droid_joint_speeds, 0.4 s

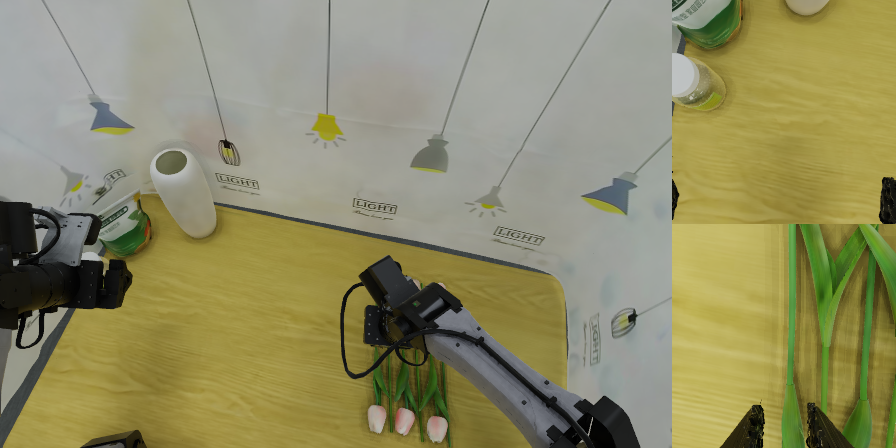R joints 38 93 66 -51 0 37, 256 -105 94, 16 13 -98, 2 -99 -12, 23. L joints 15 69 82 -76 7 12, 257 359 270, 46 0 -89, 1 -100 0, 94. Camera 25 -14 895, 50 1 -87, 7 -100 2

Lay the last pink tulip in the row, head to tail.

[-0.01, -0.52, -0.02, -0.31, 0.10, -0.02, 0.59, 0.00, 0.00, 0.00, 0.00, 0.00, 0.00, 0.00]
